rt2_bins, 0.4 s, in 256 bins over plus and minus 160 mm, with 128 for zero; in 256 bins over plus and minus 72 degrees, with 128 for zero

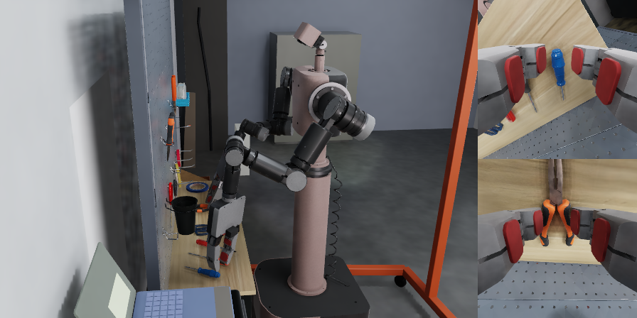R 459 -98 21, 39 5 -92, -9 100 2, 48. L 451 473 66, 12 -9 -99, 71 71 2, 42. Camera 524 1838 958, -10 -93 -34, -99 10 0

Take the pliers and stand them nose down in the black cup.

0 128 128 124 128 128 128 185 128 128 128 128 128 128 155
